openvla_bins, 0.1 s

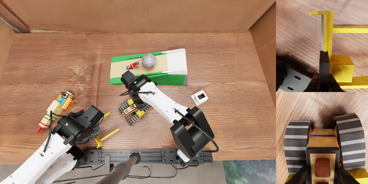R 9 56 798, 0 33 95, 54 79 -27, 31. L -215 187 715, -5 28 96, 84 -51 19, 8. Camera 850, 0 -33 -95

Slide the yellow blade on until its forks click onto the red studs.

128 128 128 128 128 128 0 128 128 128 128 128 128 0
